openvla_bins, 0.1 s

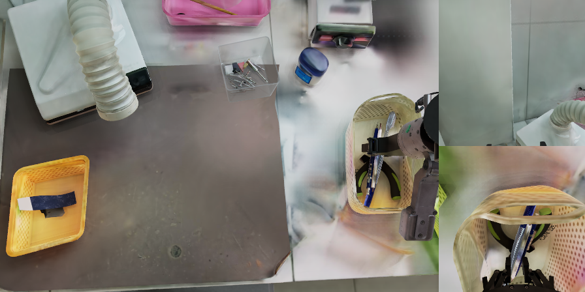R 284 9 865, -5 12 99, -100 -5 -4, 17. L -401 -123 650, 18 -82 54, 98 21 0, 71. Camera 856, 6 -26 -96

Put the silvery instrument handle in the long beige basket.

127 120 112 129 128 128 63 128 128 128 128 128 128 255
